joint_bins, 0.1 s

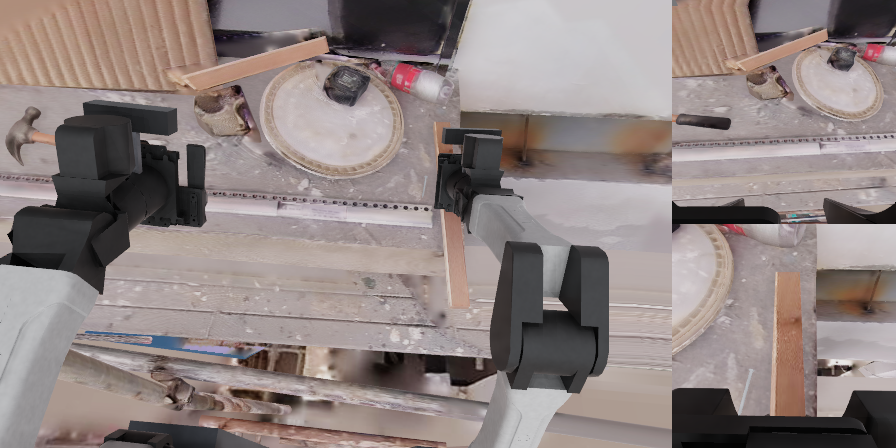R joints 1 121 77 -3 -1 -1, 510 -213 16, 69 4 -72, 5 -100 0, 30. L joints -1 72 72 -41 1 1, 340 217 240, 76 -3 -65, -4 -100 0, 74. Camera 24 -22 813, 46 2 -89, 8 -100 1

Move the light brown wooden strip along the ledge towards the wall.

127 132 137 123 129 129 0 128 128 128 128 128 128 255
